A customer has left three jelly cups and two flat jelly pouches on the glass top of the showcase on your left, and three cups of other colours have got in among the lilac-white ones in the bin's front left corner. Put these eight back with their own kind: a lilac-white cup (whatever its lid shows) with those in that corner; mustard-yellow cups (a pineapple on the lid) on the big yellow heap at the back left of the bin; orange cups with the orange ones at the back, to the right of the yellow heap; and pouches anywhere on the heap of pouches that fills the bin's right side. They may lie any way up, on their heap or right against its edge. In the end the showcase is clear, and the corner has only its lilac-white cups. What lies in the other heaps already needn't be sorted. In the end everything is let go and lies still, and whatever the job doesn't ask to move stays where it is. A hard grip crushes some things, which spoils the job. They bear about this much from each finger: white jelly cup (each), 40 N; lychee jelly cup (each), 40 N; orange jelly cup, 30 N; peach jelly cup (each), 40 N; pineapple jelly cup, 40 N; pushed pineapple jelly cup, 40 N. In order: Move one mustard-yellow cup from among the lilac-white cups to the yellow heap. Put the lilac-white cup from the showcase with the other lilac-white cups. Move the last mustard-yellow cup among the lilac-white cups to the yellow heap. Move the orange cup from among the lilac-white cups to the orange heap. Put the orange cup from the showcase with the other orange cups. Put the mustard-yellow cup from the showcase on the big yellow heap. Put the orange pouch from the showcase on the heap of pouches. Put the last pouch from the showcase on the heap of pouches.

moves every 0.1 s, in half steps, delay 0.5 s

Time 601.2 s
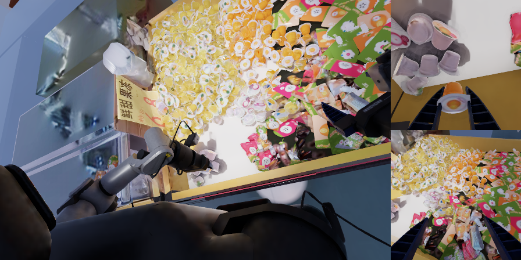C557 R521625308454556568585508551095e543582195 L412691274519597482598484514035e354605245

R364518527490508529488 L546432602494462462500e519482535
R364518527490508529488 L542432603495462464500
R366518527490508529492 L543432599493462464500
R368516528490508529500 L545430599493464464500
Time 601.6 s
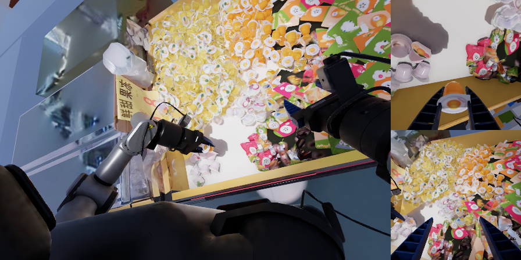C557 R499631313450554567586526544078e542588200 L421677294547587487583462540035e356602250

R385518523488508526500 L539438588494468468500
R398514520489506522500 L535444579496470471500
R419512516492506517500e464522527 L526456561497476477500
R434508513495504515500e485512525 L522464550496482481500
